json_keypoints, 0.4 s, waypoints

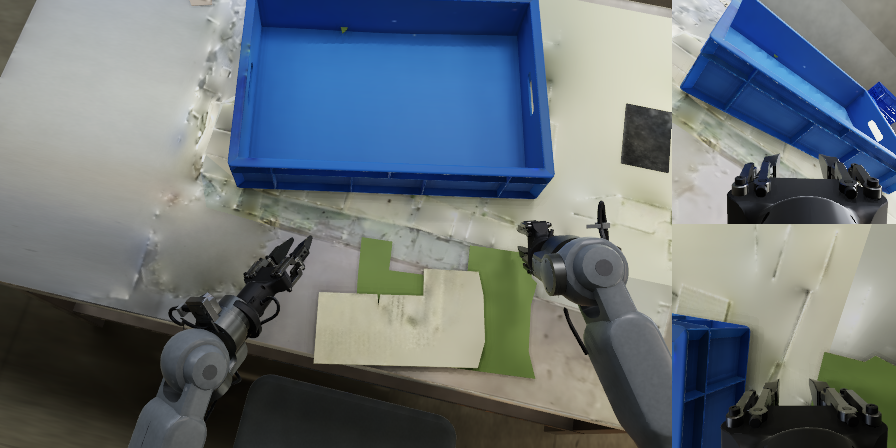R 585 -226 51, 44 12 -89, -84 -29 -46, 35. L 467 163 114, 88 -27 -39, 5 -76 65, 46. Camera 166 27 1137, 32 7 -94, 23 -97 0
{"right": {"points": [531.2, -240.0, 157.6, 607.7, -217.8, 63.7, 561.4, -234.1, 38.4]}, "left": {"points": [361.6, 196.1, 160.6, 468.9, 138.4, 135.3, 465.5, 188.4, 92.5]}}

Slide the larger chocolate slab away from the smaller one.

{"right": {"points": [534.5, -237.9, 149.3, 604.6, -218.0, 52.1, 572.6, -229.4, 34.2]}, "left": {"points": [408.9, 159.7, 147.2, 512.0, 109.2, 107.0, 505.0, 134.8, 76.9]}}
